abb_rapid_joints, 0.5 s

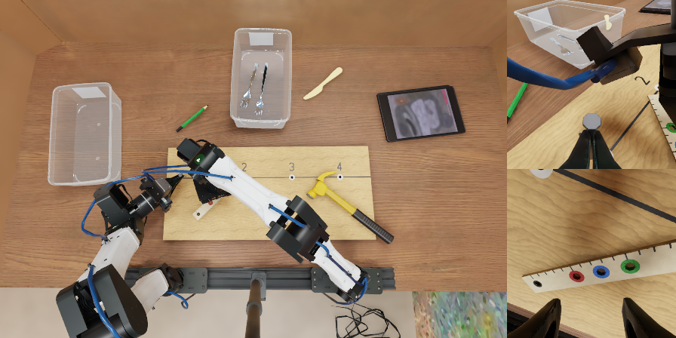R joints 53 136 118 -76 -17 30, 240 130 69, -29 12 -95, 33 -92 -22, 45. L joints 28 80 20 14 67 52, 287 225 112, 66 -69 -30, -74 -67 -10, 3. Camera 145 0 919, 20 2 -98, 0 -100 -2
T_ROB_R: MoveAbsJ [52.8,135.6,117.6,-76.5,-17.2,30.1], vmax, fine, tool0;
T_ROB_R: g_MoveTo 44.8;
T_ROB_L: MoveAbsJ [28.3,80.1,19.8,13.6,66.6,52.1], vmax, fine, tool0;
T_ROB_L: g_MoveTo 3.4;

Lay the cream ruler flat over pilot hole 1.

T_ROB_R: MoveAbsJ [44.3,131.2,108.6,-70.0,-36.2,-43.4], vmax, fine, tool0;
T_ROB_R: g_MoveTo 46.2;
T_ROB_L: MoveAbsJ [27.7,81.7,20.4,12.8,67.0,53.1], vmax, fine, tool0;
T_ROB_L: g_MoveTo 0.0;
